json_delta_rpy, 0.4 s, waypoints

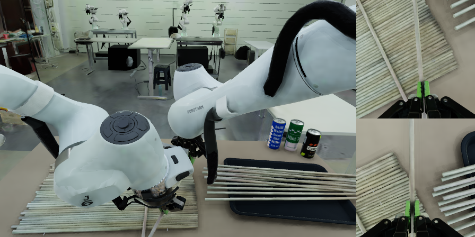R 544 -61 77, 16 -6 -99, -35 -94 0, 6. L 330 17 78, 38 -13 -92, -36 -93 -1, 6. Camera -89 -15 554, 89 0 -45, 1 -100 2

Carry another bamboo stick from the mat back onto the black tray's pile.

{"right": {"position": {"x": -36.0, "y": -136.8, "z": -0.7}, "rotation": {"roll": 0.0, "pitch": -0.1, "yaw": -25.7}, "grip": 0.00}, "left": {"position": {"x": 21.9, "y": -52.0, "z": 0.6}, "rotation": {"roll": -0.3, "pitch": 0.6, "yaw": -26.1}, "grip": 0.00}}
